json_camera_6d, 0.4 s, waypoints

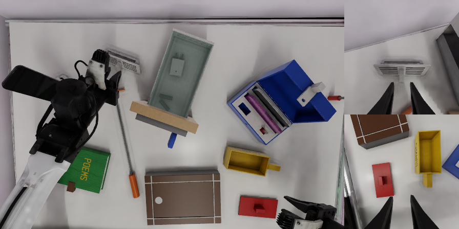R 330 260 511, -39 -14 91, 22 -97 -6, 36. L -175 -124 537, 27 -75 61, 94 35 2, 31. Camera 599, -2 8 -100
{"right": {"position": [0.330, 0.260, 0.511], "rotation": [-0.895, -0.175, -0.410, 0.218, -0.974, -0.059], "gripper": 0.036}, "left": {"position": [-0.175, -0.124, 0.537], "rotation": [0.223, -0.566, -0.794, 0.938, 0.346, 0.017], "gripper": 0.031}}

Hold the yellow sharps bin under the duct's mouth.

{"right": {"position": [0.335, 0.194, 0.495], "rotation": [-0.618, -0.048, -0.785, 0.180, -0.980, -0.081], "gripper": 0.036}, "left": {"position": [-0.175, -0.125, 0.537], "rotation": [0.222, -0.566, -0.794, 0.938, 0.346, 0.016], "gripper": 0.031}}
